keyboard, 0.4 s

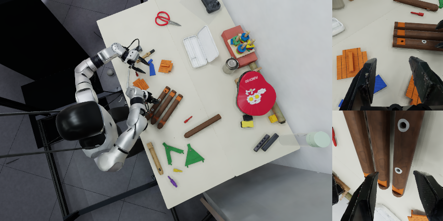R -60 980 239, 56 82 -5, -71 52 48, 43. L -108 918 401, 82 37 -43, -46 0 -89, 42. Camera 1040, 0 98 19, 100 0 0

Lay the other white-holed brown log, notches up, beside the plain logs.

R> a1 r1 L> z2
